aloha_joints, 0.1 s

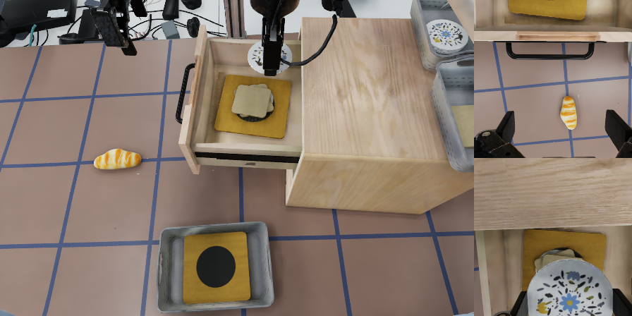R joints 106 -69 59 -80 -91 112, 580 -74 374, -1 0 -100, -100 9 1, 81. L joints -97 -110 -55 -106 90 89, 598 161 424, 0 0 -100, -100 10 0, 88. Camera 175 -26 807, 42 4 -91, -2 -100 -5
[-1.694, -1.911, -0.956, -1.856, 1.562, 1.547, 0.99, 1.852, -1.204, 1.037, -1.403, -1.587, 1.961, 0.92]

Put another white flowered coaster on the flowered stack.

[-1.694, -1.911, -0.956, -1.856, 1.562, 1.547, 1.00, 1.829, -1.202, 1.027, -1.395, -1.587, 1.938, 0.85]
